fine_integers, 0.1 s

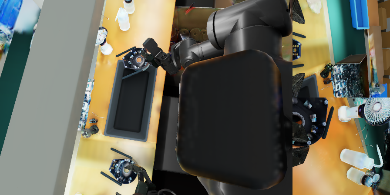R 256 -400 103, 53 -51 -67, -58 -80 15, 8. L 272 225 225, 81 -13 -58, -17 -99 -2, 95. Camera 183 26 1014, 3 -19 -98, -99 -14 0
25627,-40023,10287,24702,-7126,10040,804,27185,22487,22536,27248,-2483,14146,9460

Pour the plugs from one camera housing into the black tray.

28182,-36896,11519,25333,-4243,10035,0,27185,22487,22537,27248,-2483,14146,9460
